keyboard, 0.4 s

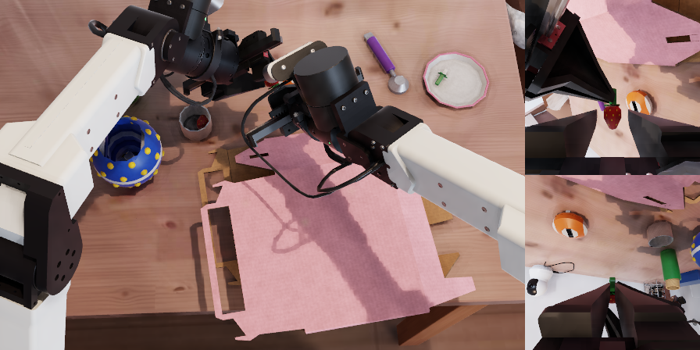R 27 739 431, -40 66 64, -85 0 -53, 6. L 10 734 452, 67 71 19, -73 69 1, 35. Camera 885, 0 92 39, 100 0 0

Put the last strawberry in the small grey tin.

R> x6 L> d1 f1 s1 x22
